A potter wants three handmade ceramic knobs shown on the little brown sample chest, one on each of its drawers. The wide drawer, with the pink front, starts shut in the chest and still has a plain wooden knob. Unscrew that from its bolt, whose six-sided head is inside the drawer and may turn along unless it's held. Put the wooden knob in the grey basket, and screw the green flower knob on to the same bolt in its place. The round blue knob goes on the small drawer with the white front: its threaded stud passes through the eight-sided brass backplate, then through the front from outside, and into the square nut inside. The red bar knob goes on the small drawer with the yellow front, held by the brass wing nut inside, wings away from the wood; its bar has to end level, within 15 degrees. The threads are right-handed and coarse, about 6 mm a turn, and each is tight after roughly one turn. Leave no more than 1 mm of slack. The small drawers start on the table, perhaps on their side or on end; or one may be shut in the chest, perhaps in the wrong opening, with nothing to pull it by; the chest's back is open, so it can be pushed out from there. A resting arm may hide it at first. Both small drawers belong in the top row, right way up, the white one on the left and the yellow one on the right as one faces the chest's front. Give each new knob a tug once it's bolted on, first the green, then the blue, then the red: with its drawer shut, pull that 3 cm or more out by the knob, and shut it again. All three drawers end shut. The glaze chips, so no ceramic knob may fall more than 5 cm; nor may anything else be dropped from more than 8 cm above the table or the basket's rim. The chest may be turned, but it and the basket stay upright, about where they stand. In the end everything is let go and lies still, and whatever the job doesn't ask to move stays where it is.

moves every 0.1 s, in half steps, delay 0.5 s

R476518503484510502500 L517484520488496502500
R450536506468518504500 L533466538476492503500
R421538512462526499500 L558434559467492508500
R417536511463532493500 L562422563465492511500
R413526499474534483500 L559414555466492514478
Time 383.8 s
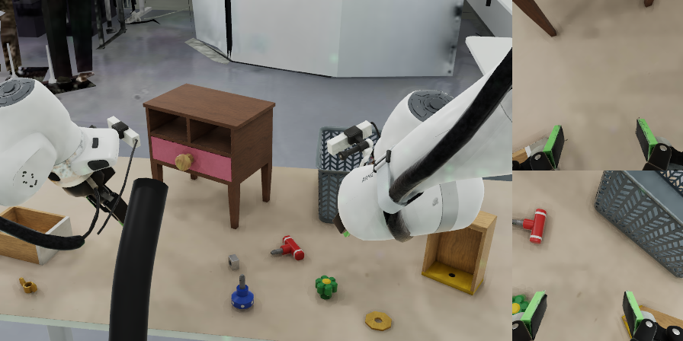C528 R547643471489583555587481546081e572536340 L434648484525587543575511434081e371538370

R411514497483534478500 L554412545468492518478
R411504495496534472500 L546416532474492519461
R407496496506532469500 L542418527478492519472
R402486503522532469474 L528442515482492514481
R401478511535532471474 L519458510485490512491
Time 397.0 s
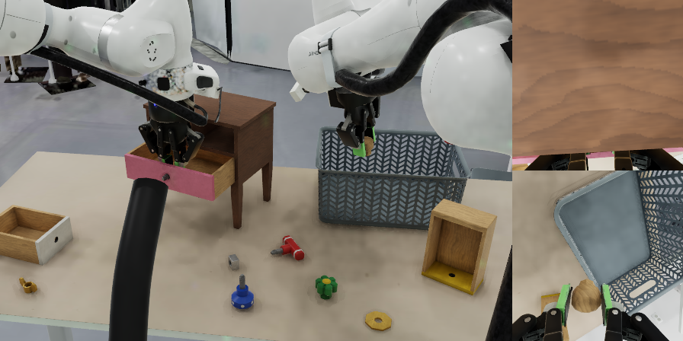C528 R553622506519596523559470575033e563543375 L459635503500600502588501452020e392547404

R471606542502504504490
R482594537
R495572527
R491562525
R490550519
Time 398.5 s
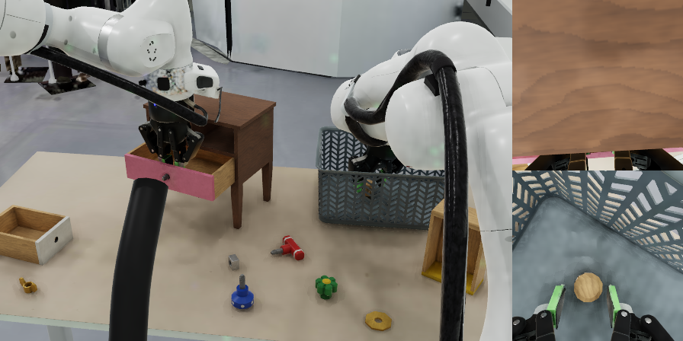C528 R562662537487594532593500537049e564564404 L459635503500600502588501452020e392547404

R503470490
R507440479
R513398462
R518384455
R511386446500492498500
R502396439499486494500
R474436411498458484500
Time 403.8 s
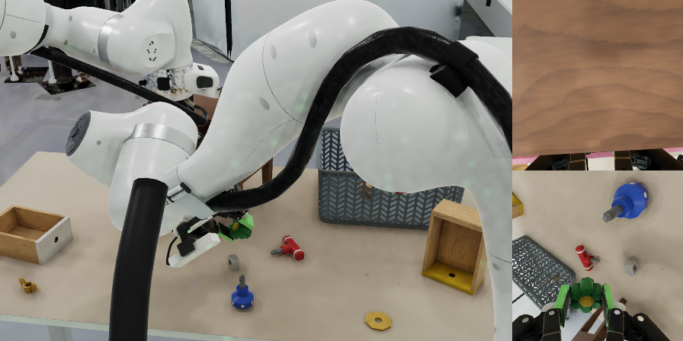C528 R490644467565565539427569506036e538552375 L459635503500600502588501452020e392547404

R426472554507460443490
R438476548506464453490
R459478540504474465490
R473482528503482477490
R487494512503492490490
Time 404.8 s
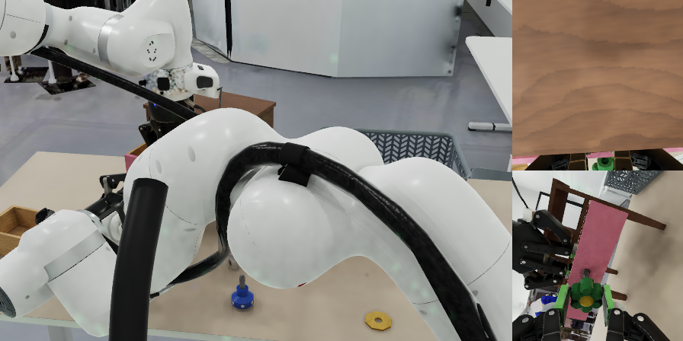C528 R451634487547499588525596488036e513576377 L459635503500600502588501452020e392547404

R507500511
R513500523
R513502525498500500490
R509502521
R506498513
R505498511
R506500513
R506500513
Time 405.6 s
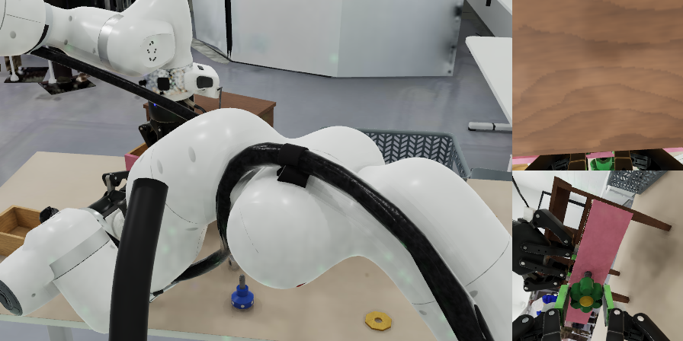C528 R453634490547498588525596488036e513576378 L459635503500600502588501452020e392547404

R505500509519500540490
R502500504540500580490 L500500498
R502502502547498587490 L499502496
R502502502547498587490 L499502496
R502502502549498586490 L499502496
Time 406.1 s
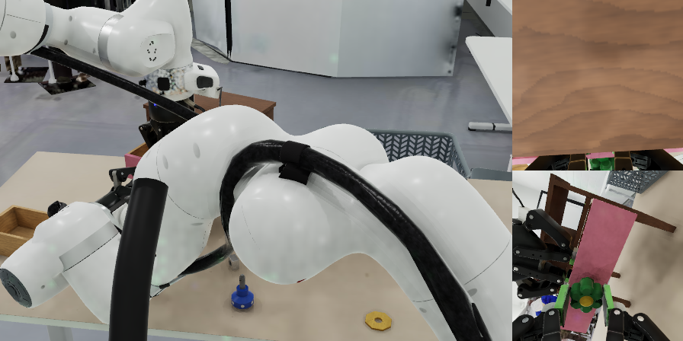C528 R454634493547499588525596488036e514576379 L459635503500600502588501452020e392547404

R502500502548500589490
R502500504548500589490
R502498504548500589490
R502500504547500587490 L500500498
R502500502547500587490 L499500496
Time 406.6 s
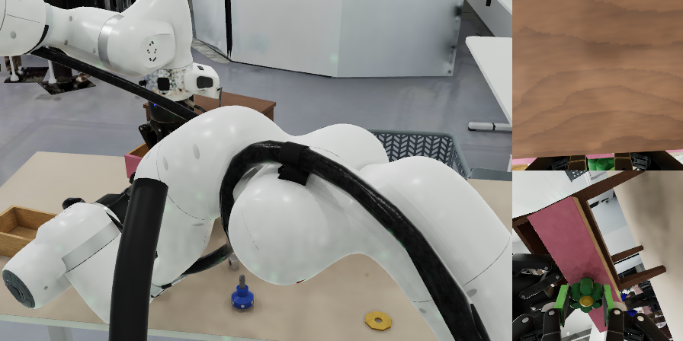C528 R454634494547499588455586525036e514576379 L459635503500600502588501452020e392547404

R502500502547500587490
R502500502547500587490
R502500502547500587490
R500500502547500587490
R502500502547500587490 L499500496
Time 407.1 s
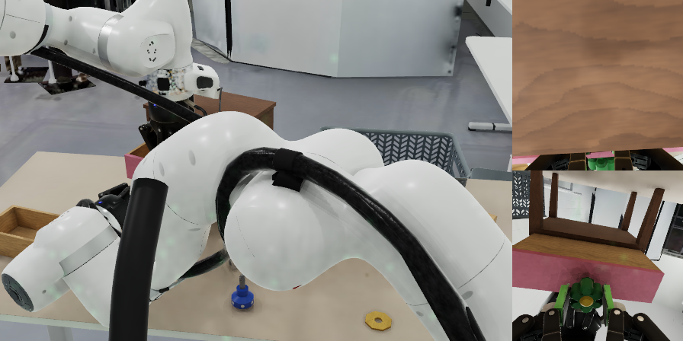C528 R454634494547499588412505547036e513578379 L459635503500600502588501452020e392547404

R502500502547498587490
R502500502547498587490
R502500502546498589490
R502500502546500589490 L500500498
R502500502545500587490
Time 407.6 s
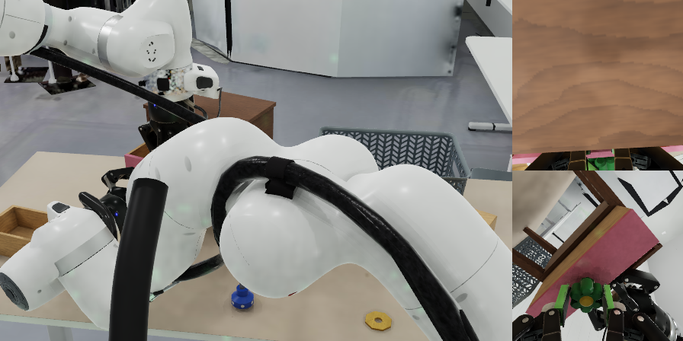C528 R454634494548499588447420528036e512580379 L459635503500600502588501452020e392547404

R502500502547498587490 L498500498
R502500502547498587490
R502500504548498589490 L500500498
R502500504545498587490
R502500504535498566490
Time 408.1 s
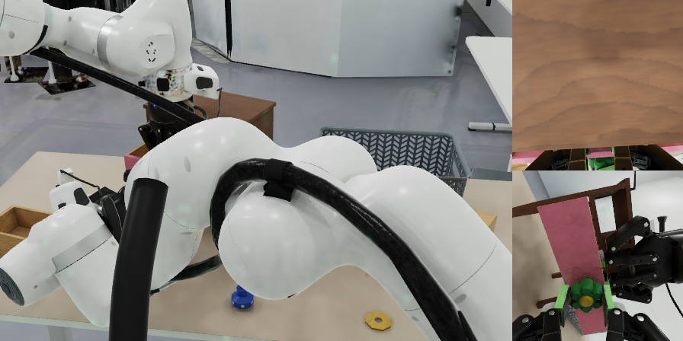C528 R454634494548499588528406484036e511580379 L459635502500600502588501452020e392547403

R502500504524498543490
R502500504511498521490
R502500504
R502500504
R502500504
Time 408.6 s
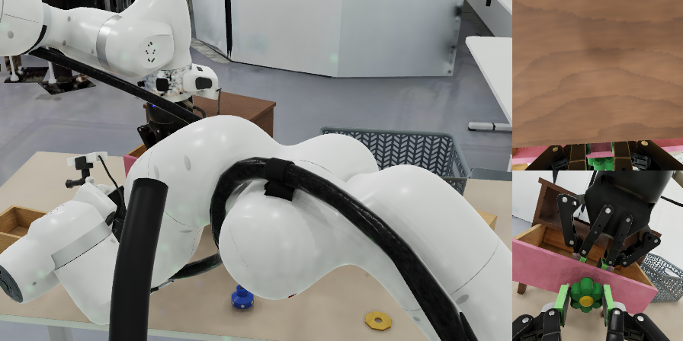C528 R454634494548499588584470454036e512579379 L459635502500600502588501452020e392547403

R502500504
R501500504
hold
hold
hold
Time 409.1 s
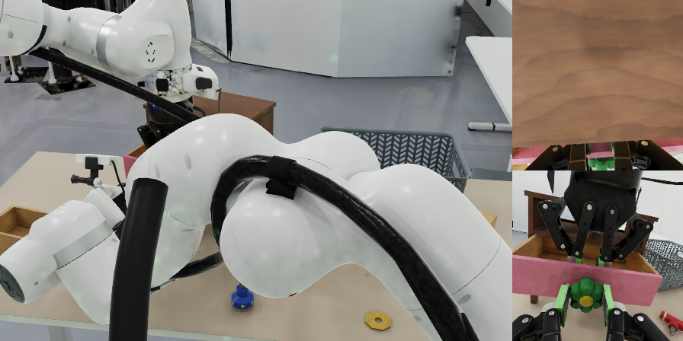C528 R454634494548499588587486453036e512578378 L459635502500600502588501452020e392547403

R500500502500500500523
R500500500500500500523
R500500500500500500523
R498500496500500500516
R495500491479502462508
R499500494460502422500
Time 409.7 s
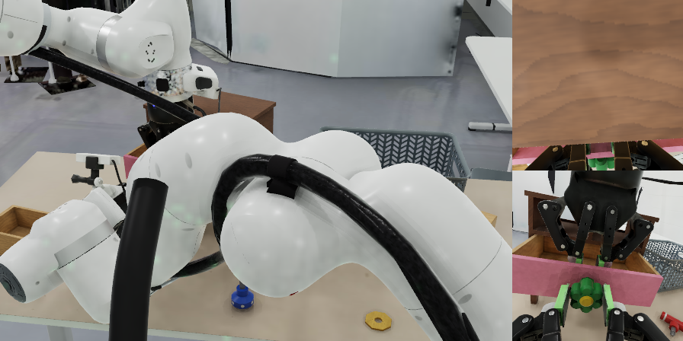C528 R454634494547499588587485453036e512578378 L459635502500600502588500452020e392547403

R500500500455504413500
R500500500455504413500
R496500499455504413500
R498500496455502413500
R500500498455502413500
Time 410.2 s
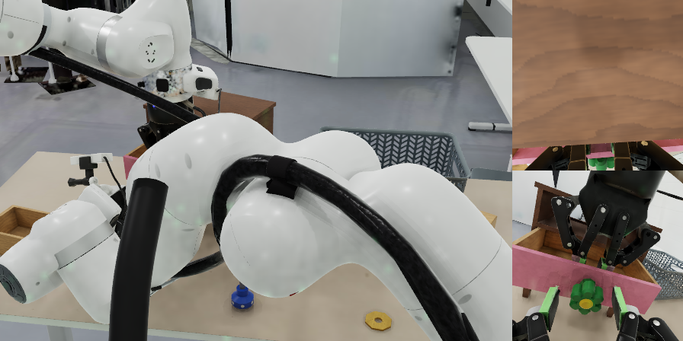C528 R454634494547499588582462456059e512578378 L459635502500600501588500452020e392547403

R500500500455502413500
R500498498455502413500
R500500498455502415500
R500498498466502436500
R500496500478500456500
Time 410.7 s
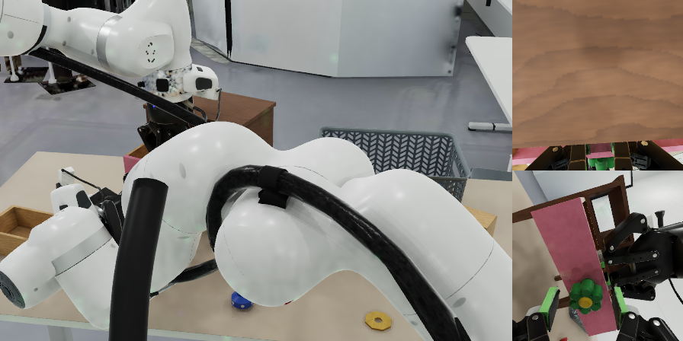C528 R454634494547498588518402488059e510580378 L459635502500600501588500452020e392547403

R500498500489500479460
R502502498498500496460
R501500496500500500460
R501500496500500500460
R502500498500500500463
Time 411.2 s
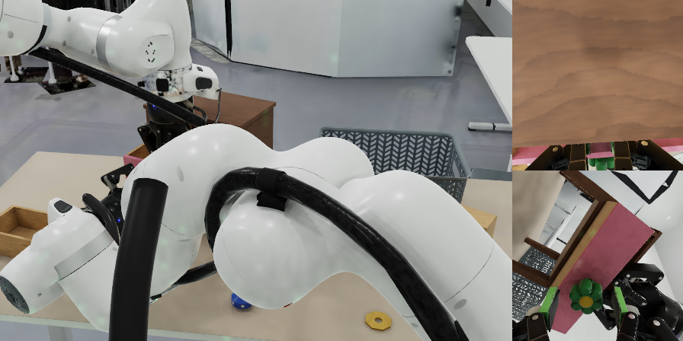C528 R454634494547497588449418525059e510580378 L459635502500600502588500452020e392547403

R500500498500500500464
R500500498500500500465
R500500498517496536465
R500500498534494574490
R500500498539492582490
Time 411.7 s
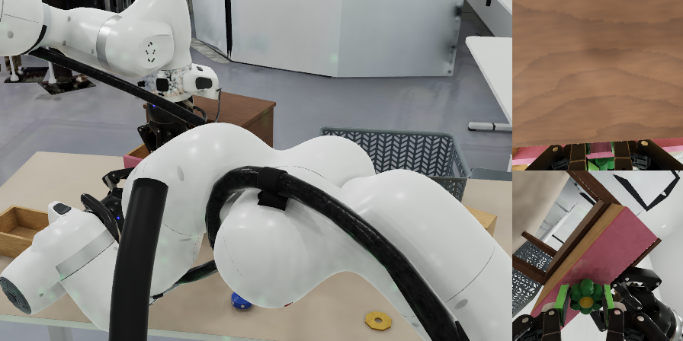C528 R454634494547497588444421527036e510580377 L459635502500600502588500452020e392547403

R498500500539492582490
R498500500540494580490
R498500498540496580490
R498500498542498579490
R498500498542498579490
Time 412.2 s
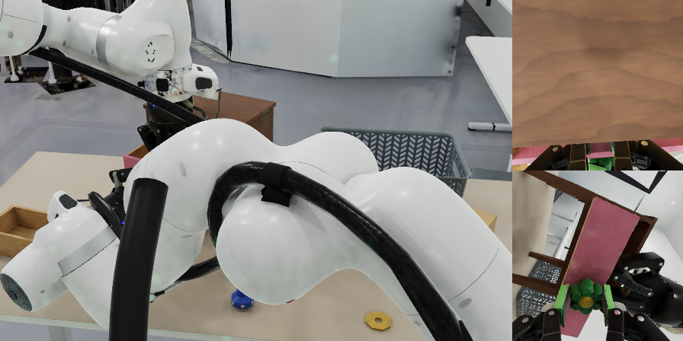C528 R454634494545499589476403510036e511578377 L459635502500600502588501452020e392547403

R498502498543498581490
R498502498543500581490
R498502498543500581490
R498502498543500581490
R498502498532498562490
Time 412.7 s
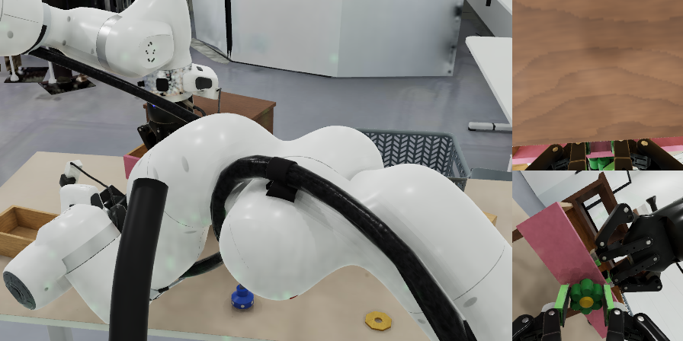C528 R455633494543497590552419473036e512577377 L459635502500600502588501452020e392547403

R498502498524498543490
R498502498511500523490
R498502498503500506463
R498502498500500502463
R498502498500500500463
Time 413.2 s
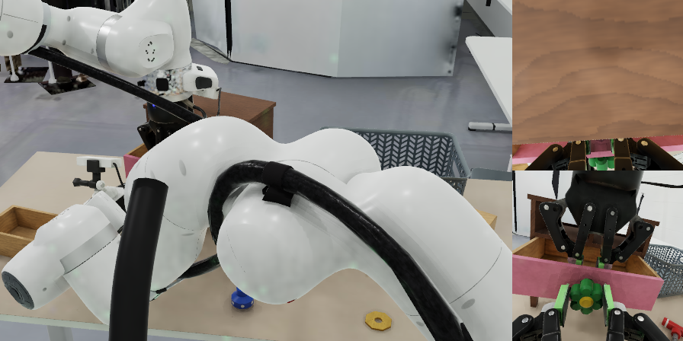C528 R455633494545495589589490455036e511578376 L459635502500600502588501452020e392547403

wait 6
R498500498500500502514 L500500500498500500514
R498500496500500502511 L500498500498498500514
R498500496500500500511 L500498500500498500514
R500498500500500498507 L498496498500500500507
R507500507 L496460499
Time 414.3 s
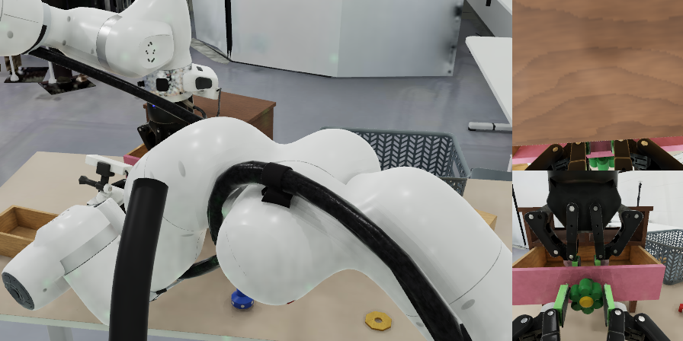C528 R455633494545495589589505455037e511578376 L459635502500600502588501452020e392547403

R503500508 L496430501
R504500512491500489500 L473408511494496499500
R511500521481502478500 L448412519489492495500
R513500525486502486500 L406452536482484488500
R510498519493502495500 L384486541476476483500
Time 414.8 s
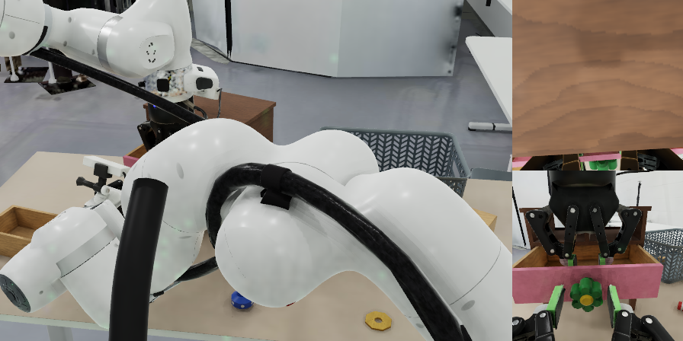C528 R454634493546495589589506455048e511578376 L459635502500600502588500452034e392547404

R508502515 L373520530477478477500
R511502523 L379526519485484476500
R522502544 L391544480496490484500
R527500555498502500500 L398558457503496494500
R530500559 L418572428511502507500
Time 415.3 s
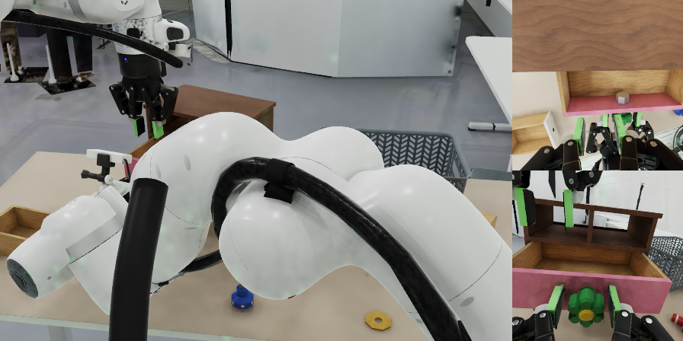C528 R456633498546498589588493454048e512578378 L444617508506600493592491462034e388546403

R525500557498504502500 L429576418516504516500
R522500550 L451568416519506522500
R520500548 L466560422517508524500
R516500534 L477542446513506521500
R513500527 L485530464510502515500
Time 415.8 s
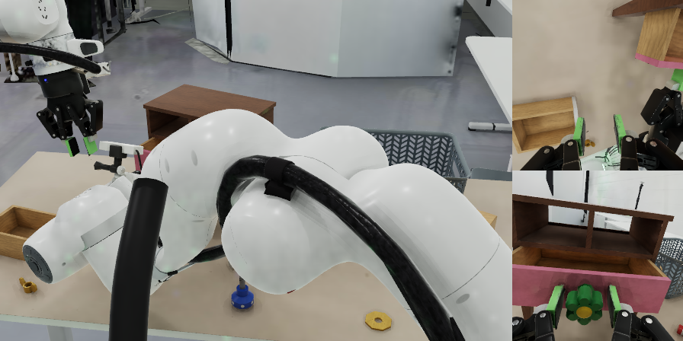C528 R461633506547499588588492453048e513579381 L413629506520597486593477473034e378543398

R505500511 L490512485505500507500
R503500506 L495502495
R492500487 L498496502
R482500470
R486500472
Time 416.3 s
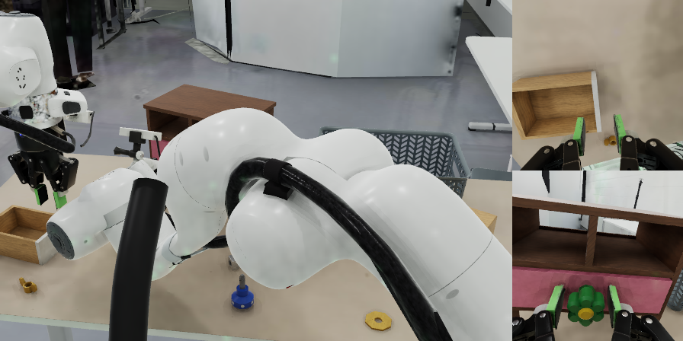C528 R467633517549501587587493451048e515582386 L403644488502600499594498465034e372538379

R500500488
R509500507
R505500505
hold
hold
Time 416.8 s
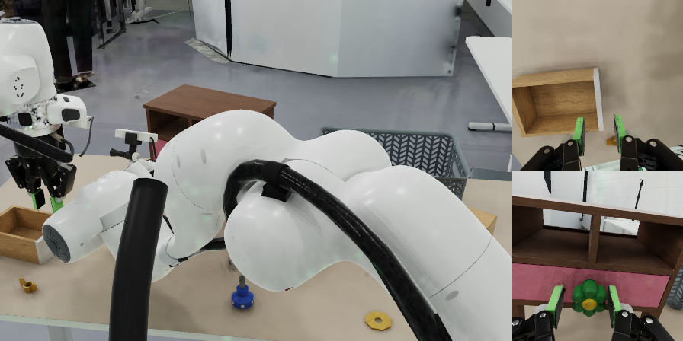C528 R464633515548500588587492452048e514582386 L402645486500600500594500465034e372538377

R504502501
hold
hold
hold
R500498500500500500460 L502526500
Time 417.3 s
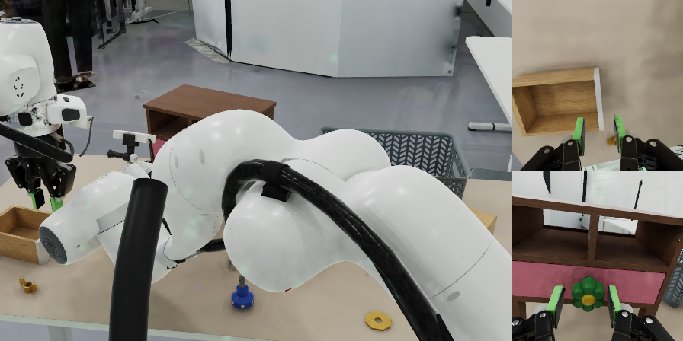C528 R464633514549500587587492452048e514582385 L402645486500600500594500465034e372538377

R502498500500500500460 L502552498
R502498500500500500460 L502566500500500500495
R500500500500500500464 L502556502502500500495
R492500487500500500464 L500540502502500500488
R485500474500500500464 L500536500502500500492
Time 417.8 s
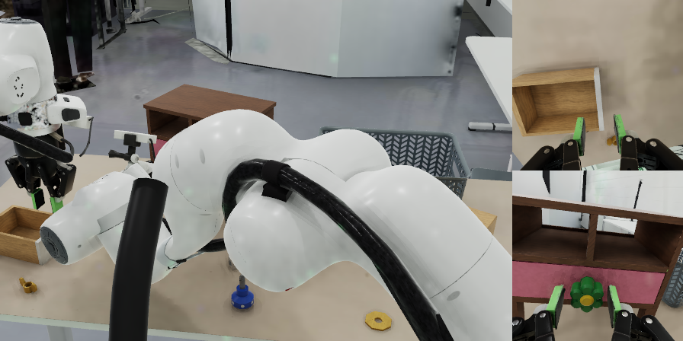C528 R465633514549500587587492451047e514582385 L402645486500600500594500465034e372538378

R479500460 L500522500500500500473
R479500458 L500508502500500500479
R482498466 L500498500502500500482
R486498472 L500498498500500500491
R492498485 L500498500500500500491
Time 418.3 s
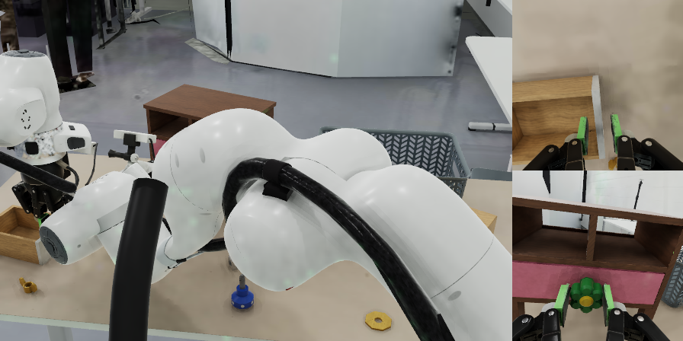C528 R464633513549500587587492452036e514581385 L402659486499600500594500465023e374539383

R499498494 L500498500500500500491
hold
hold
hold
hold
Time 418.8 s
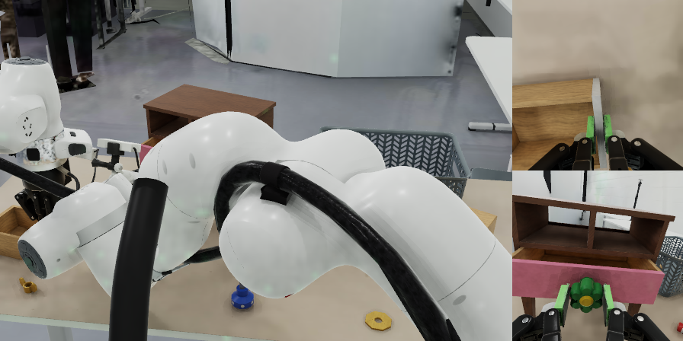C528 R459633504548501587587492452036e512580381 L402661486499600500594501465009e374539385

R510498517
R518498532
R524498543
R522500544
R514500530
R509498523
R504498512
R499498506
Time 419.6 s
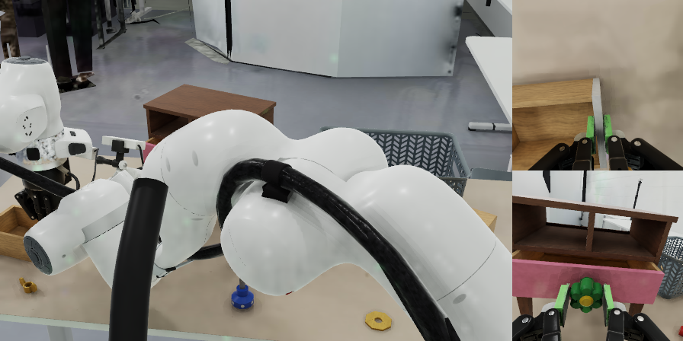C528 R462633508549501587587493452036e513580382 L402661486499600500594501465009e374539385

R498498502500500498514
R496500502500500498514
R496500502500500498514
R498500502500500500509
R488502471 L500470500
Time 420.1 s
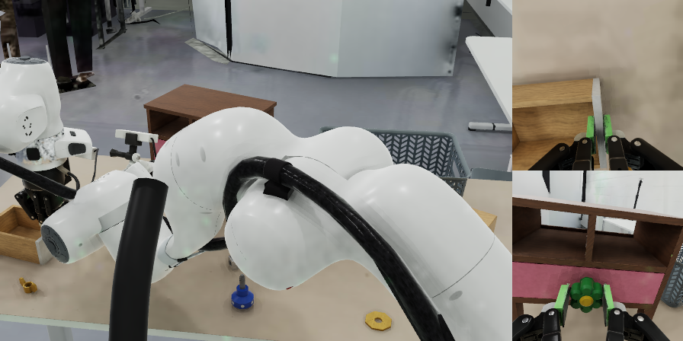C528 R465633514549501587587493451036e514581385 L402661486499600500594501465009e374539385

R476502441 L500438500
R516514407485502508500 L520410499500528500491
R568526401474506515500 L542410497498554502491
R607526410468506518500 L560430498498570502491
R604530412468506518500 L561442500498582502491
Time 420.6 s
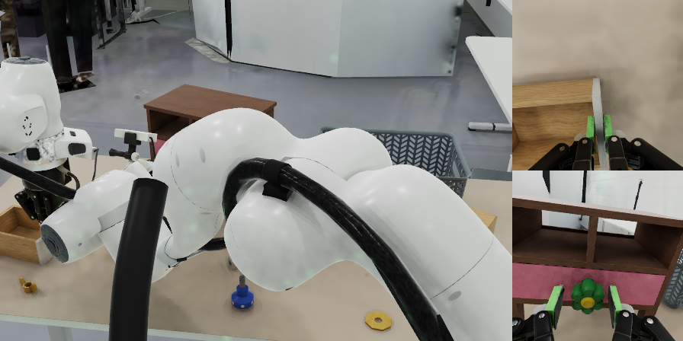C528 R465633514549501587587492452050e515580384 L402660486499600500594501465009e374539384

R597538407468510518500 L557448501498586498491
R597534409468512518500 L557446501498586498491
R602532412468514520500 L555444501498584498491
R604532414470514520500 L554448499498584498491
R604532414473516522505 L552450499498584498491
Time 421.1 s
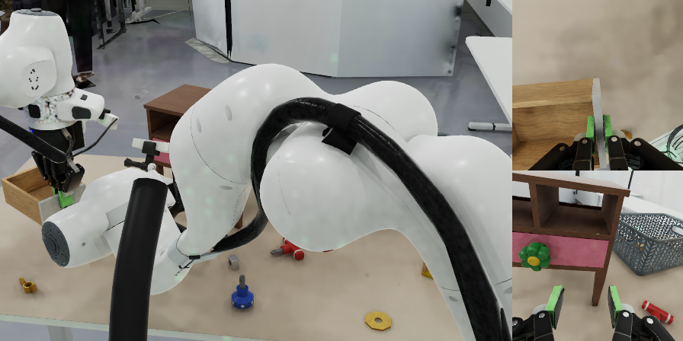C528 R477638492551521583586492449050e525562375 L411640486498600501570502428009e373538377

R602532414473520522505 L551452502498582498491
R604532416473524522510 L548460512498564498491
R603530420475526523506 L547470522498548498491
R605530420479528527505 L535488534498526500491
R605528420481530529500 L527498537
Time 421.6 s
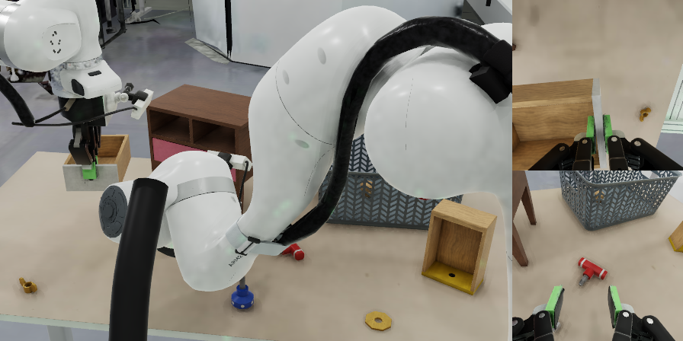C528 R504646469555552566580492440050e545545365 L425625485499600501494501400009e374538377

R592522428487526528500 L513502525
R577518438491524527500 L507500507
R552512453497518523500
R536508467498514516500
R512504484499506508500
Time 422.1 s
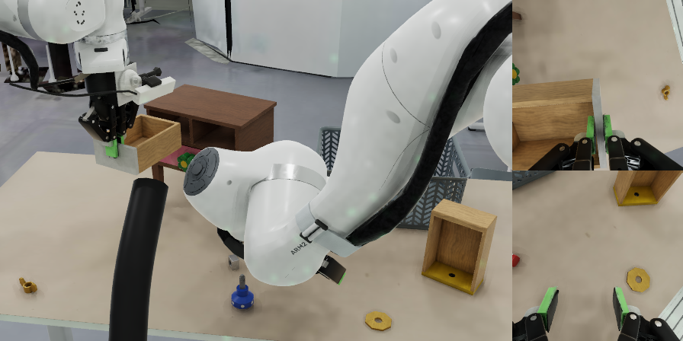C528 R532654448554575538564493423061e565537352 L436617490499600501450500413009e377539383

R501502494
R496502499
hold
hold
hold
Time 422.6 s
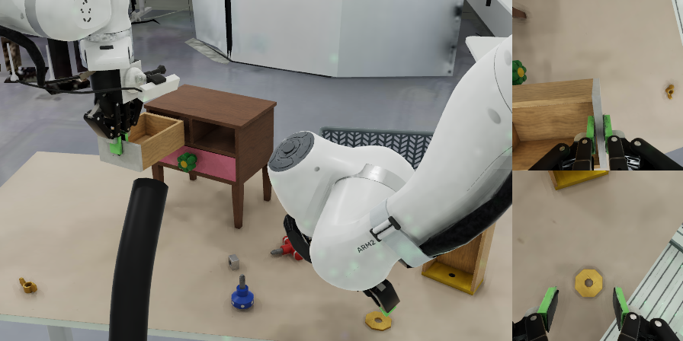C528 R548658435544586525549500413061e581536340 L437617491499600500451500413009e379539385

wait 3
R506518503 L503500506
R513534508500502500500 L507502511502500498491
R518542512 L510502515
R516538512 L508502513
R511528509502502500494 L506498513
R511526507502502500494 L508498513
R507514505500500500495 L508500513
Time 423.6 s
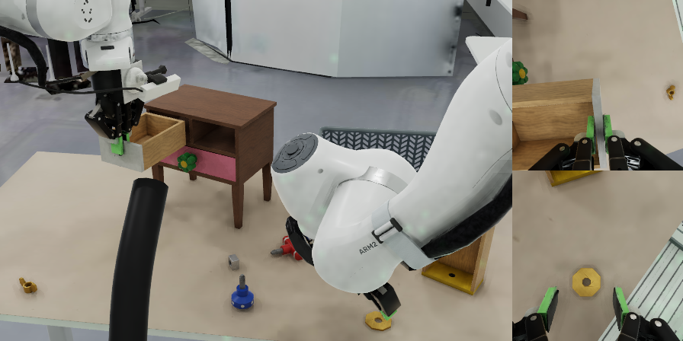C528 R549660435543587524549500413061e580536340 L438618492500600501450500413009e379539386

R504504503 L508500513
R502500502500500500460 L503500508
R500498500502500500460
R500500500500500500460
R502498498500500500460
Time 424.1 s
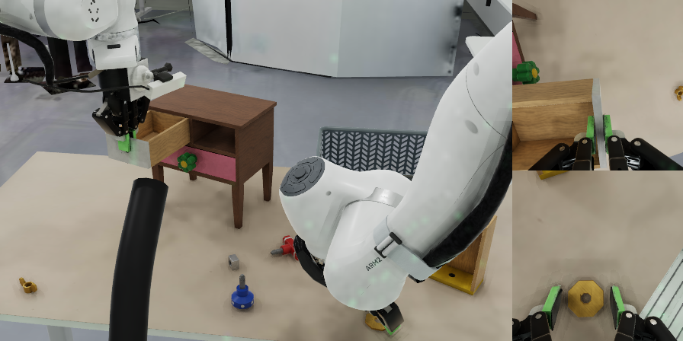C528 R552669437544587523547500412054e576536346 L440618496500600501450502413009e381540389

R503502496500500500460
R502500498500500500460
R500498502500500500460
hold
hold
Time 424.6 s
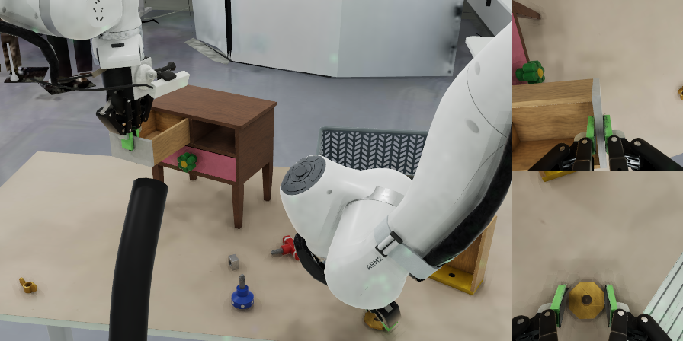C528 R552668437543587524547501412042e576536346 L441618497500600501450501413009e382541391

R500464500 L507500511
R500430500 L515500524
R447424509 L521500536
R397448517496500501490 L521500536
R362476528498502498490 L518498532
R367478535 L518498532
R371476529502504500490 L518498530
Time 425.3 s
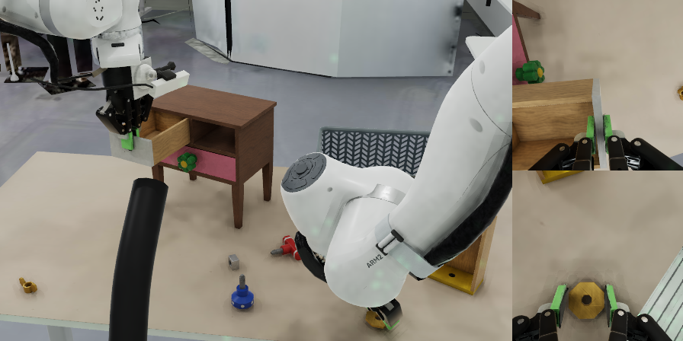C528 R552664437544587524547500412042e576536345 L441618498500600501450501413009e382541391

R368478523500506500490 L518498528
R382484521500506498490 L510498517500500500517
R398486521499506496490 L505498507500500500517
R429488515 L500498500500500500516
R449490509 L500500500500500500508
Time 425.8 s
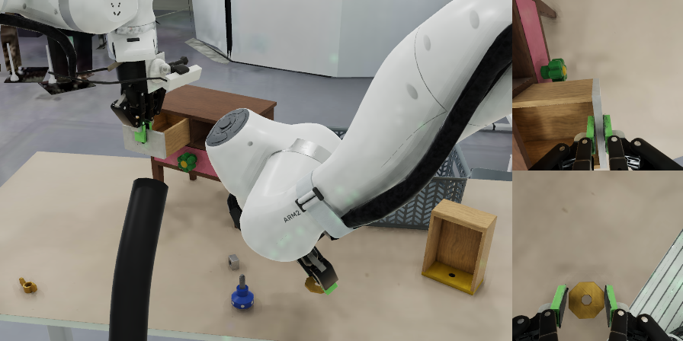C528 R523653443543587524547501412042e567537351 L446618506500600501450501413009e387544399

R480496503
R496498501
hold
hold
hold
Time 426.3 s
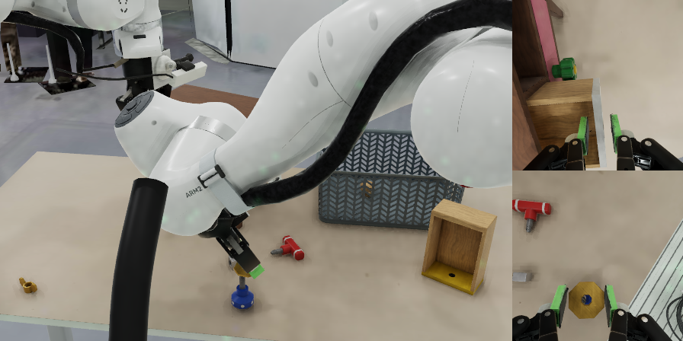C528 R497649447545587523544501410042e551541362 L447618509500600501450501413026e389546402

R502506500
R502514500
R500520500
R498520502
R499516504
R499516504
R499520504
R500524502
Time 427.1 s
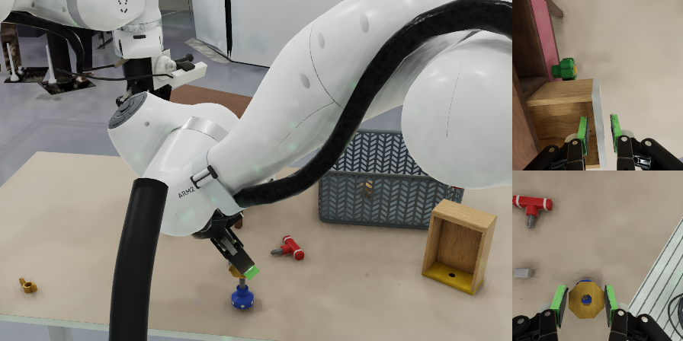C528 R496650447545587522544500410042e550542363 L447618509500600501450501413026e389545402

R500534500
R500544500
R500544498
R499544496
R499544494
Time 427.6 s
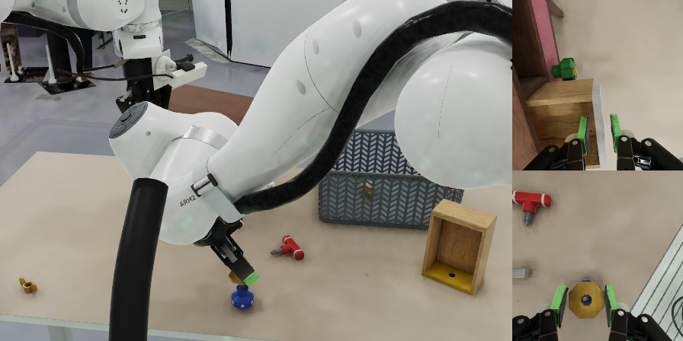C528 R496653448545586523544501410042e549543364 L447618509500600501450501413026e389546402

R499544494
R499544494
R499544494
R499544494
R499544494
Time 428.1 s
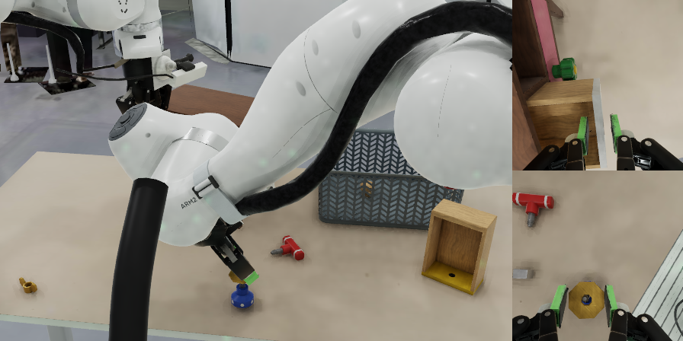C528 R496653448545586524544502410042e549543364 L448618509500600501450501413026e389546402

R499544494
R499544494
R499544494
R499544494
R499544494
R500500500500500500490
hold
R500492500
R500492500
R500492500
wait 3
R500498498498500500490
R502498498496500501490
R502496498
R500498500
R500502500
R500506500
R500510500
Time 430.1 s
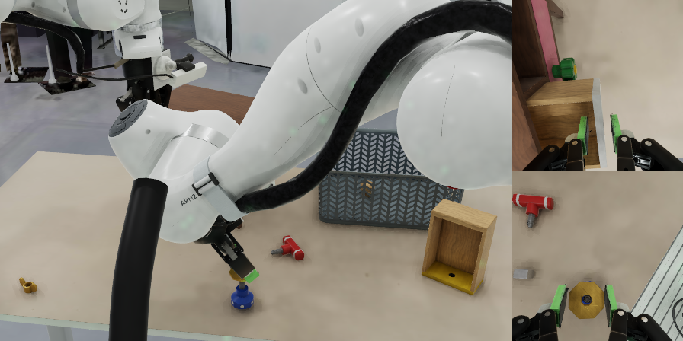C528 R496652448545586523544501410042e549543364 L447618509500600501450501413026e389546402

R498512500
R498512500
R500510500
R500506502
R500504502
hold
